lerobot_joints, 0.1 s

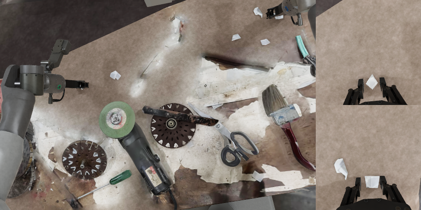R joints 49 22 -29 -42 41 63 -5, 623 -325 15, 39 -1 -92, -1 -100 0, 37. L joints -60 47 74 -59 -69 58 -7, 545 363 15, 28 -7 -96, -27 -96 0, 31. Camera 158 -47 850, 29 17 -94, -16 -96 -22
{"right_j1.pos": 49.0, "right_j2.pos": 22.0, "right_j3.pos": -29.5, "right_j4.pos": -41.8, "right_j5.pos": 41.1, "right_j6.pos": 63.0, "right_j7.pos": -5.0, "right_grip.pos": 51, "left_j1.pos": -60.3, "left_j2.pos": 46.5, "left_j3.pos": 73.8, "left_j4.pos": -58.5, "left_j5.pos": -69.0, "left_j6.pos": 58.0, "left_j7.pos": -7.3, "left_grip.pos": 43}

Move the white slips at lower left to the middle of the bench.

{"right_j1.pos": 48.9, "right_j2.pos": 22.0, "right_j3.pos": -29.6, "right_j4.pos": -41.3, "right_j5.pos": 41.1, "right_j6.pos": 62.9, "right_j7.pos": -4.9, "right_grip.pos": 51, "left_j1.pos": -60.2, "left_j2.pos": 46.5, "left_j3.pos": 73.7, "left_j4.pos": -58.5, "left_j5.pos": -69.0, "left_j6.pos": 58.0, "left_j7.pos": -7.2, "left_grip.pos": 43}
